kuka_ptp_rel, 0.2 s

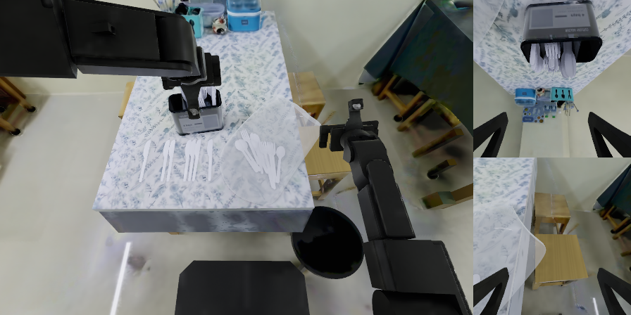R joints -7 10 0 -86 0 1 35, 615 -283 155, 85 -10 -52, -1 -98 17, 99. L joints 83 -25 -106 92 -47 -67 -4, 673 138 286, 65 7 -76, -11 99 0, 89. Torso joints 0. Base. Camera 218 25 652, 50 0 -86, 1 -100 0

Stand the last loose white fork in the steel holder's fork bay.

END
